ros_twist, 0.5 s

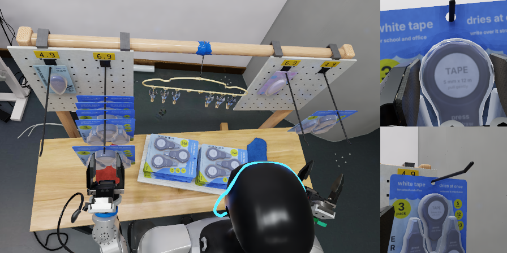R 165 -291 320, 74 -34 58, -42 -91 0, 80. L 188 260 330, 82 3 57, 3 -100 0, 47. Camera -5 194 939, 41 -19 -89, -4 -98 19

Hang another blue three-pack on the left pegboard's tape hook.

right_twist: {linear: {x: 0.000, y: 0.000, z: 0.000}, angular: {x: 0.00, y: 0.00, z: 0.00}}
right_gripper: {position: 0.080}
left_twist: {linear: {x: 0.116, y: 0.007, z: -0.002}, angular: {x: -0.01, y: -0.06, z: 0.02}}
left_gripper: {position: 0.028}
